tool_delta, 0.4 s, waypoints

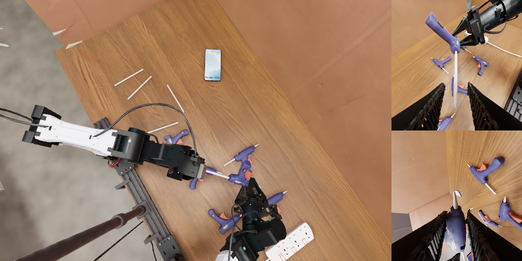R 187 808 -13, 8 47 88, -43 82 -39, 31. L 16 753 34, 73 65 -22, -29 0 -96, 38. Camera 999, 1 98 21, 100 -1 0

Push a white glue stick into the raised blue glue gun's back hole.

R500500500500500500469 L485497517500499500499
